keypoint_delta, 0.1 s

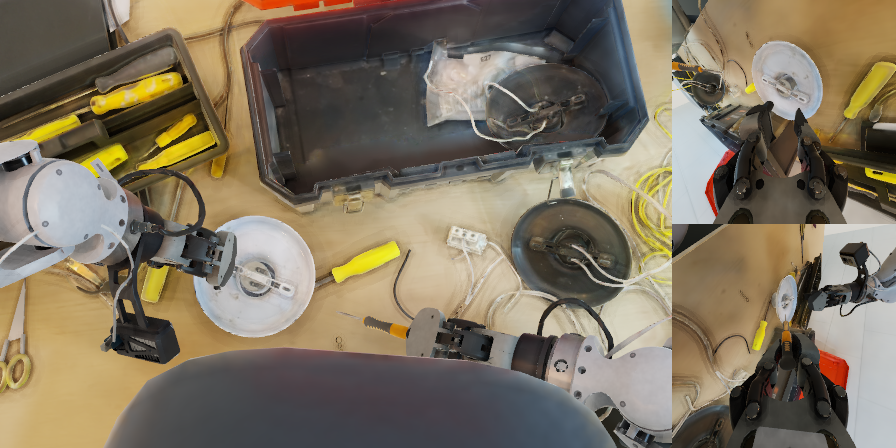R 85 889 29, -86 45 22, -42 -89 17, 13. L -135 920 114, 52 85 -11, -84 53 15, 26. Camera 1027, 0 99 17, 100 0 0

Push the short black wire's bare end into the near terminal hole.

R527496491495490503507514501 L528484498484506505493506500
